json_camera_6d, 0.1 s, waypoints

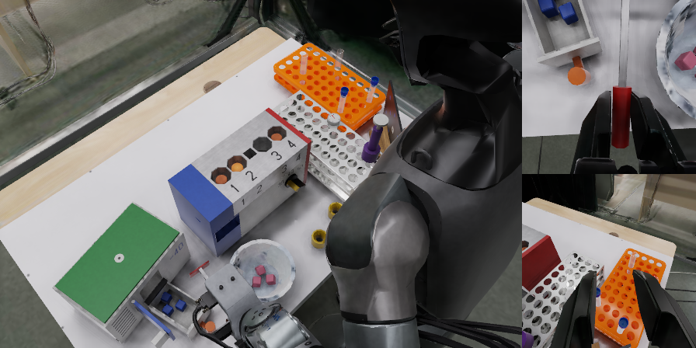R 224 -250 796, -88 -1 47, 30 -79 54, 30. L -38 230 716, -30 19 94, 78 -51 35, 15. Camera 773, 0 -55 -84
{"right": {"position": [0.224, -0.250, 0.796], "rotation": [-0.361, -0.616, -0.701, 0.295, -0.788, 0.541], "gripper": 0.030}, "left": {"position": [-0.038, 0.230, 0.716], "rotation": [-0.546, -0.838, -0.002, 0.783, -0.511, 0.354], "gripper": 0.015}}

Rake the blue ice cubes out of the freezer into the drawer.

{"right": {"position": [0.223, -0.250, 0.796], "rotation": [-0.361, -0.614, -0.702, 0.288, -0.789, 0.543], "gripper": 0.030}, "left": {"position": [-0.036, 0.237, 0.726], "rotation": [-0.545, -0.838, 0.000, 0.786, -0.511, 0.347], "gripper": 0.000}}
